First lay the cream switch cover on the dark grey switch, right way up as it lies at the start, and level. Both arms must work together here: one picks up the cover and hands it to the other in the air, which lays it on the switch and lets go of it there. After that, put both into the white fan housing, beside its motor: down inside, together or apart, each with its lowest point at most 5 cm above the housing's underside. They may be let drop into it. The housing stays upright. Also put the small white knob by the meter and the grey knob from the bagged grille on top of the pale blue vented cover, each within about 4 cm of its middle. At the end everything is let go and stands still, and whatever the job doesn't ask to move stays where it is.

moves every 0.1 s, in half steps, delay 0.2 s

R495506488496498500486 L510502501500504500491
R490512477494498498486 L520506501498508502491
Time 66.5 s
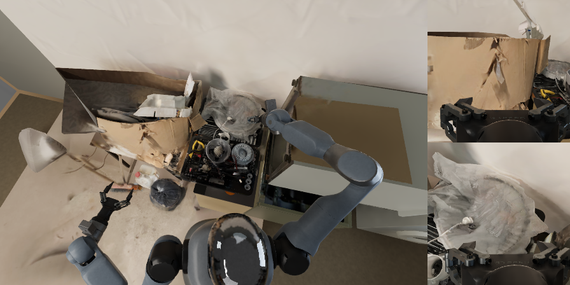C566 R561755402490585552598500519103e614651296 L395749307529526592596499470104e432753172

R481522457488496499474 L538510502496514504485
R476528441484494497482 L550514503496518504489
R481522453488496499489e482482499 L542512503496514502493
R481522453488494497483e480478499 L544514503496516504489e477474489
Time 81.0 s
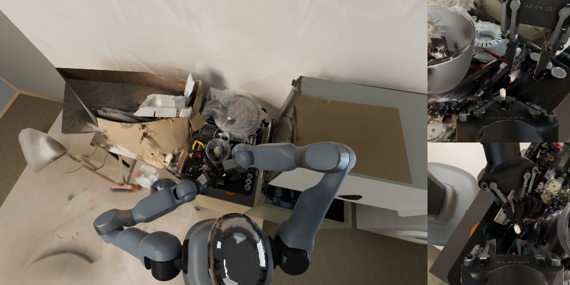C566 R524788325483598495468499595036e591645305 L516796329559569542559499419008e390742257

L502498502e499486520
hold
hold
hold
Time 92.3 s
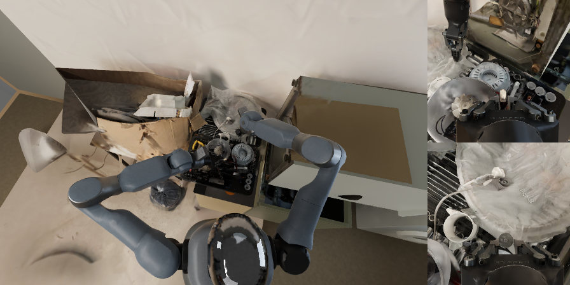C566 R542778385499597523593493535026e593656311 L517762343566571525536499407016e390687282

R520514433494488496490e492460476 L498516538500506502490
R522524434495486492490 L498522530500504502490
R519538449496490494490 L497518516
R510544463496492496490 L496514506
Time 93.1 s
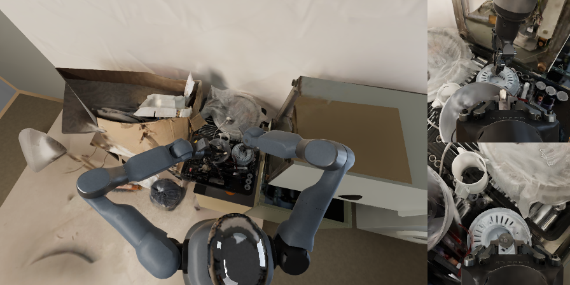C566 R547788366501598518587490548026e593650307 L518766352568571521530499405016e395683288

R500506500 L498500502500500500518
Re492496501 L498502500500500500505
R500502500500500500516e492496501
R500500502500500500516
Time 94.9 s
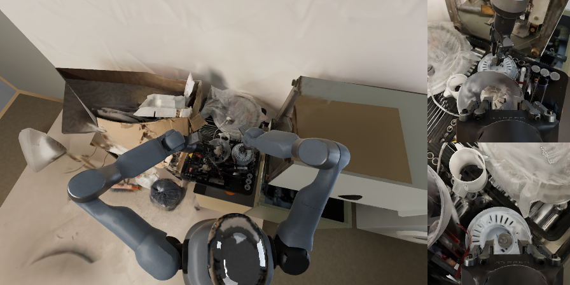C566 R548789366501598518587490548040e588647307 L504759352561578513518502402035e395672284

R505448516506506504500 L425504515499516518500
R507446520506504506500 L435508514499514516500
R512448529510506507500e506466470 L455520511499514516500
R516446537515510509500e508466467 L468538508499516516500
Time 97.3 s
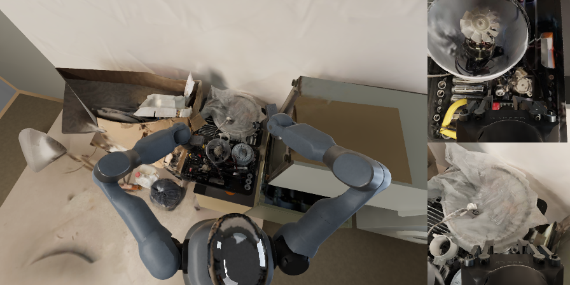C566 R560753392489587549597499523040e604636289 L485790354529595494480500402035e410674300

hold
hold
hold
hold
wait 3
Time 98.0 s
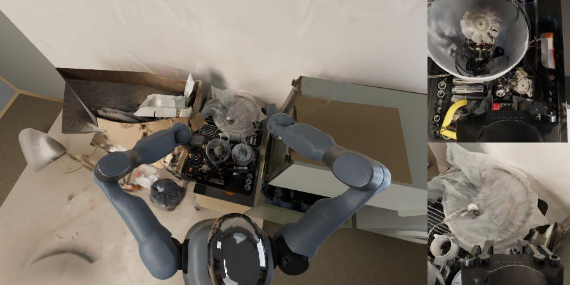C566 R560753392489587549597499524040e604636289 L485790354529595494480500402035e410675300

L502510500502500500509
L506520500502498498509
L512532495502498496506
L514538497502496494500
L514534495
L510528495
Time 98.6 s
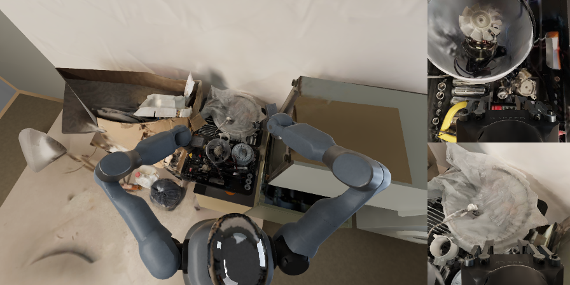C566 R560753392489587549597499524040e604636289 L487795355531595496481502402043e410677301

L508516499
L504508500
L502502502500500500460
L500500502500500500460e496510500
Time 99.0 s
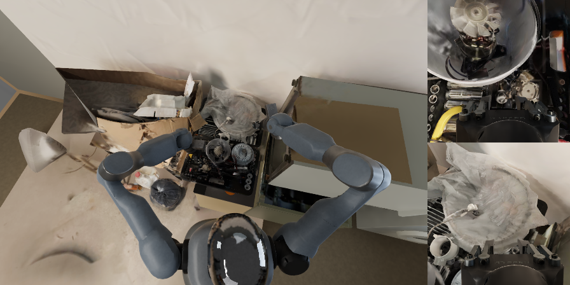C566 R560753392489587549597499524040e604636289 L489800354532595496482502402043e410680302

L500500500500500500468e496510498
L498500500498500498478
L500500500500500500478
L498502500500500500478
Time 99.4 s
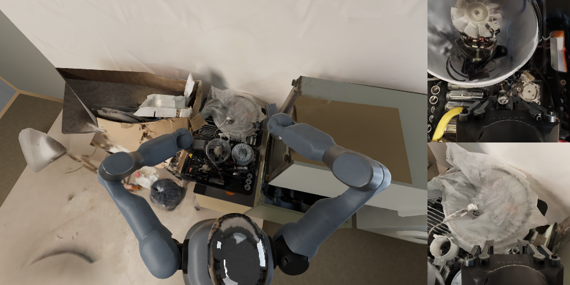C566 R560753392489587549597499524040e604636289 L489800354532595496482502402023e410681302

L496488496
L490474499
L480442505
L474422506
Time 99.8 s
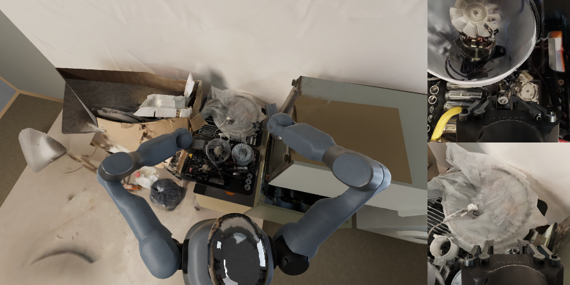C566 R560753392489587549597499524040e604636289 L488798354532595495482501402023e409680301

L473412510
L472412508e470480466
L480432505e474492474
L488454507
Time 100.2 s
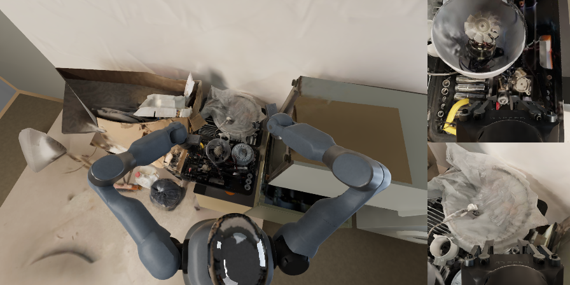C566 R560753392489587549597499524040e604636289 L483784354532595495482501402023e405674296

L496480502
L498490504
hold
hold
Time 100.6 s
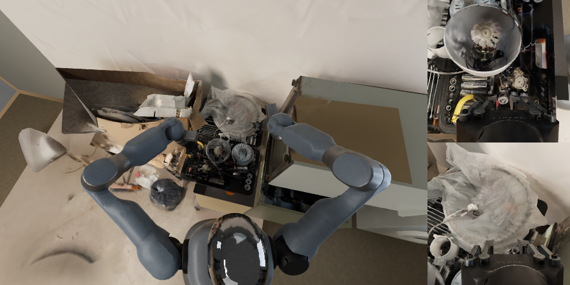C566 R560753392489587549597499524040e604636289 L481776355532595495482502402023e402673293

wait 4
L500488500
L498474500500498500490
L500452500500496500490
L504438500500496500490
L526436502502496500490
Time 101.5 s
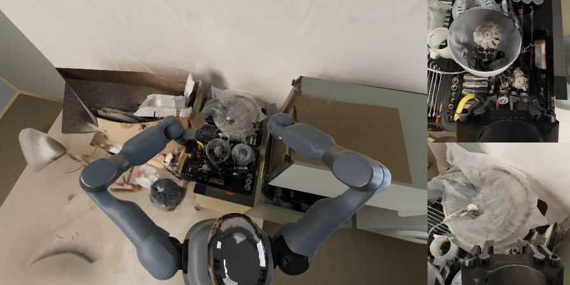C566 R560753392489587549597499524040e604636289 L480773355532595496483502402023e402671292

L546442503500494500490
L566466502500496500490
L570486505500496500490
L566498504
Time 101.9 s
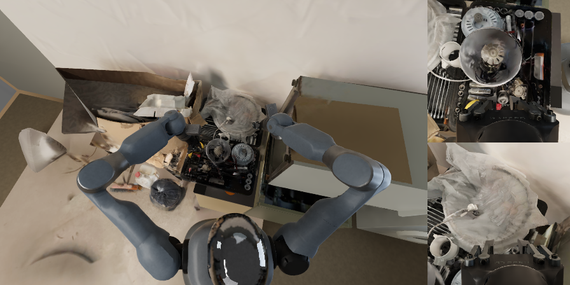C566 R560753392489587549597499524040e604636289 L486761356532595497487502401023e404667291

L568502504500496500490
L572502505
L574504501500498500490
L546504501
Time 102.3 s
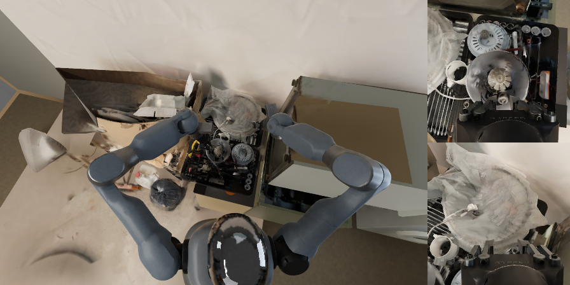C566 R560753392489587549597499524040e604636289 L500759357532595499490502401023e412665297

L546502503498496500490e543476517
L559502506e557472520
L571502507502498502490
L541504507
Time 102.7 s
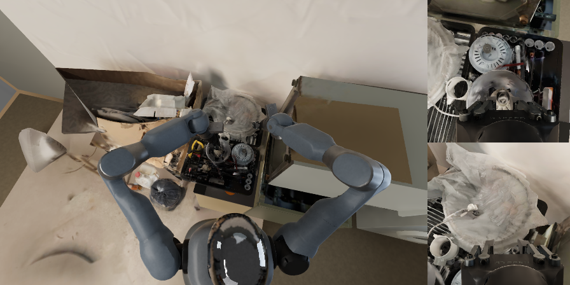C566 R560753392489587549597499524040e604636289 L512759357533594499492501400023e419664302

L544510503500496500490
L559516506e559484518
L568518500498498500490e571478519
L551532507
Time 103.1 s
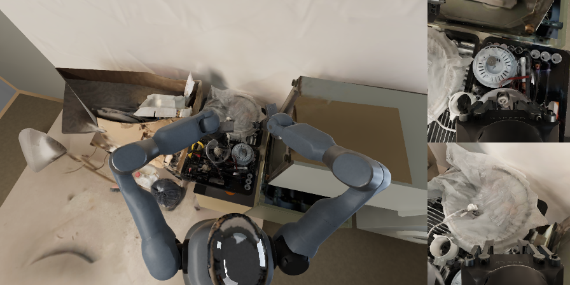C566 R560753392489587549597499524040e604636289 L523760359533594500495502400023e428663306

L543548511500494502490
L540552501
L534554500e543512515
L528562502500496500490e541514515
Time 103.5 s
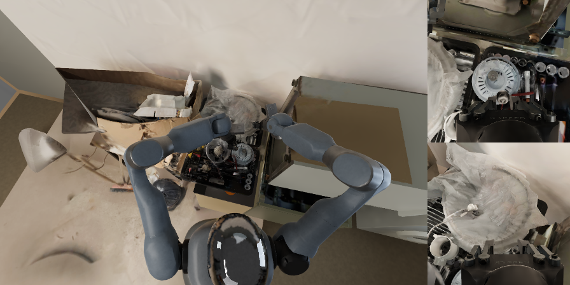C566 R560753392489587549597499524040e604636289 L534767360532595501497502400023e440663311

L518572501
L516574499
L516576499
L508550499
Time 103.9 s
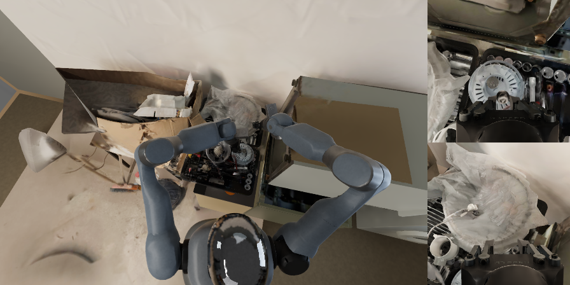C566 R560753392489587549597499524040e604636289 L540778360532595502499502400023e447667314

L502536498
L500530502500498500490
L500530496e512502503
L500518496e514494501
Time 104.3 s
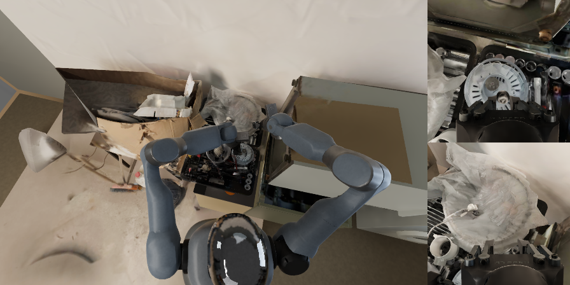C566 R560753392489587549597499524040e604636289 L542787361532595502499502400023e449673316

L498506500
L498504502
L498504500500500500518
L500502500500500500518
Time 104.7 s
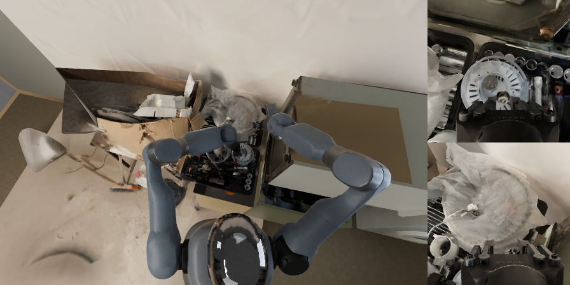C566 R560753392489587549597499524040e604636289 L542790360532595501499502400023e451673317

L498504498500500500516
L498504498500500500505
hold
hold
